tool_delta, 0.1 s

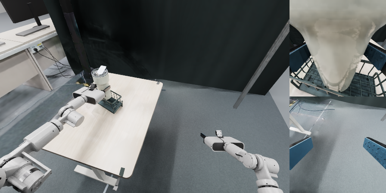R 411 765 464, -2 65 76, 100 2 1, 94. L -279 581 724, 35 22 91, 93 -2 -36, 82. Base. Camera 745, 0 68 73, 100 0 0

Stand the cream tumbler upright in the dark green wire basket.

R500500500500500500500 L496500501500500500460 B500500500
